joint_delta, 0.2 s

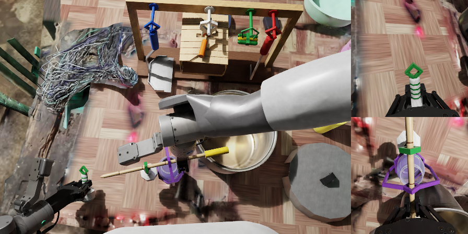R joints 105 5 -128 -101 79 50 16, 301 5 188, 0 0 -100, 98 18 0, 9. L joints 24 81 41 -107 -84 -11 -7, 266 274 78, 56 -48 -67, -24 -87 43, 17. Camera 127 20 967, 35 -1 -94, -2 -100 0

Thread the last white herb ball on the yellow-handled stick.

R500500500500500500500491 L508457510590608371371483
